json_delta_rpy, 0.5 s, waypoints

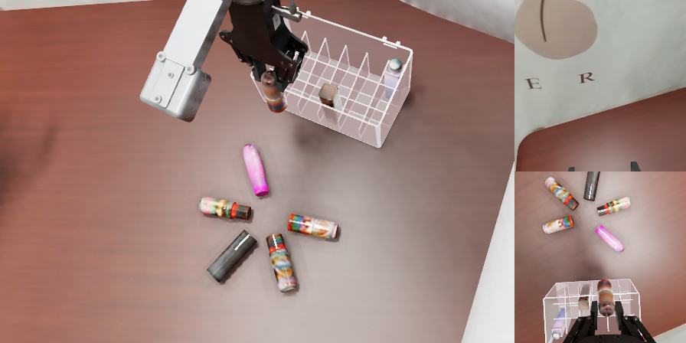R 456 -68 155, -9 5 -99, 47 88 0, 21. L 471 325 166, 80 -20 -57, -27 -96 -4, 70. Camera 146 -203 707, 33 23 -92, 8 -97 -22

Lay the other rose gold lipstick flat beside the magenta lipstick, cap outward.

{"right": {"position": {"x": -90.2, "y": -4.0, "z": -55.3}, "rotation": {"roll": 7.6, "pitch": 14.0, "yaw": -9.4}, "grip": 0.23}}
